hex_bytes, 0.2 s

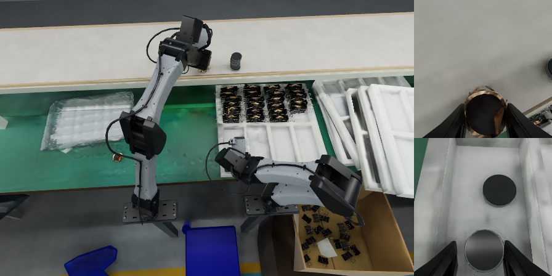R 112 875 396, -3 73 68, 100 -2 6, 46. L -20 605 668, 26 71 65, 93 0 -37, 41. Camera 918, 0 88 48, 100 0 0

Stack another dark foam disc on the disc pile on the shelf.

8087FE7FB80D81080495380D8007F77F88107F9A28
